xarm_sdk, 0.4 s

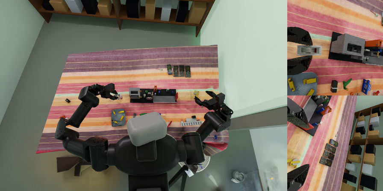R 380 -439 249, 76 32 -56, 38 -93 -1, 92. L 433 230 138, 4 -49 -87, -100 -8 0, 27. Camera 66 0 1286, 30 0 -96, -5 -100 -2
right.set_servo_cartesian([379.8, -439.1, 249.5, -179.1, -55.8, 21.3])
right.set_gripper_position(850)
left.set_servo_cartesian([433.4, 229.7, 137.8, 179.9, -29.3, -85.1])
left.set_gripper_position(248)

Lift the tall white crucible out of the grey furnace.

left.set_servo_cartesian([431.0, 234.0, 115.4, 179.8, -29.3, -84.7])
left.set_gripper_position(5)
